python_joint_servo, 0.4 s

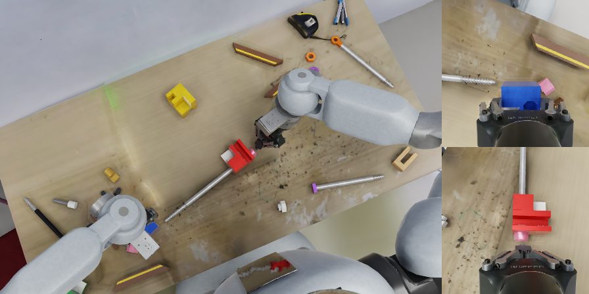R joints -36 43 -32 93 -13 -16 -65, 346 -160 29, -9 33 -94, 96 26 0, 0. L joints 17 -31 66 -116 39 1 68, 272 208 58, 0 1 -100, -35 94 1, 66. Camera 145 41 1239, 20 -9 -98, -42 -91 0
right.servo_j([-0.629, 0.747, -0.567, 1.622, -0.225, -0.282, -1.133])
right.gripper.move(0.000)
left.servo_j([0.297, -0.546, 1.149, -2.031, 0.677, 0.012, 1.179])
left.gripper.move(0.066)

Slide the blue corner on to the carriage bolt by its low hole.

left.servo_j([0.316, -0.565, 1.172, -2.027, 0.724, 0.004, 1.159])
left.gripper.move(0.025)
